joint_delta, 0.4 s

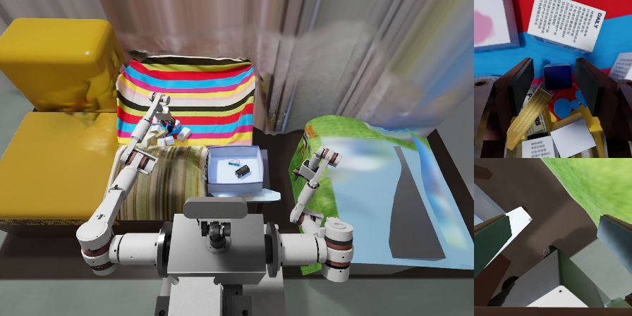R joints 132 -89 -72 -110 -22 149 9, 394 -399 91, 0 0 -100, -67 -74 0, 78. L joints -155 -91 121 -29 -26 78 -8, 803 344 54, 22 -3 -98, -14 -99 0, 42. Camera -192 -36 1284, 53 -2 -85, 0 -100 2

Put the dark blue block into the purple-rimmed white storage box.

L516503498474508511493467
